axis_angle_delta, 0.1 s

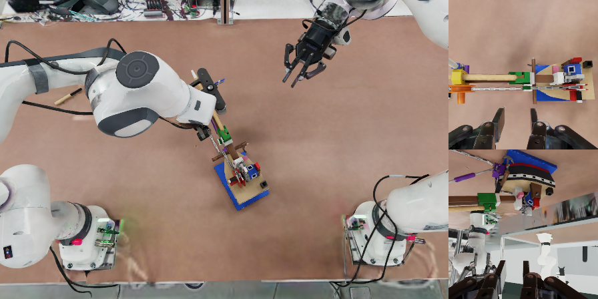R 371 -178 374, -73 56 -40, -60 -80 -2, 22. L 243 78 345, 17 -24 -95, -89 -45 -4, 32. Camera -85 18 1042, 34 0 -94, -1 -100 -1

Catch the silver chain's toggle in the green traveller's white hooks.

right position: 0.0 0.0 0.0; rotation: 0.35 0.00 0.94 0.1; gripper: 2.1
left position: 2.9 1.6 0.2; rotation: -0.81 0.29 -0.51 1.7; gripper: 3.2
